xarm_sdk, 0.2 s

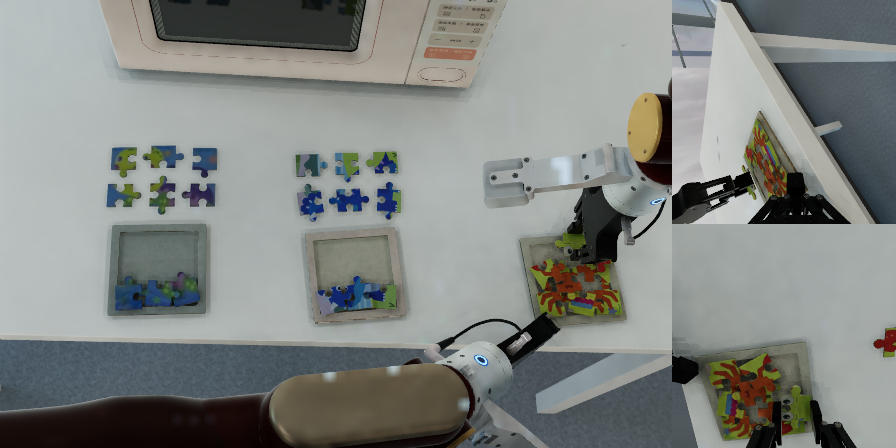R 484 -343 30, -2 0 -100, 100 -2 -2, 27. L 383 -302 13, 43 -69 -58, -37 45 -81, 0. Camera 168 12 892, 36 -8 -93, -1 -100 8
right.set_servo_cartesian([483.7, -343.5, 30.1, -178.6, -0.2, 88.9])
right.set_gripper_position(323)
left.set_servo_cartesian([382.6, -302.2, 13.4, -125.7, -3.4, -145.3])
left.set_gripper_position(0)

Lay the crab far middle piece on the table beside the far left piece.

right.set_servo_cartesian([488.4, -342.6, 37.1, -179.5, -0.3, 89.0])
right.set_gripper_position(267)
